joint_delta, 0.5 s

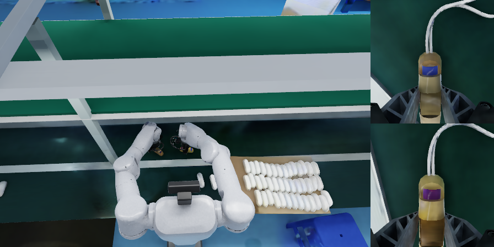R joints -10 -96 -55 -33 71 30 44, 519 -30 31, 6 2 -100, 98 -17 5, 22. L joints 28 -72 -14 -41 -155 15 72, 521 169 32, -1 0 -100, 80 -60 -1, 22. Camera -173 9 1390, 55 -3 -83, -4 -100 0

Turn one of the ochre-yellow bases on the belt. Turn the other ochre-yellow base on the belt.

R499505515497522530481490 L495502503502504534496489
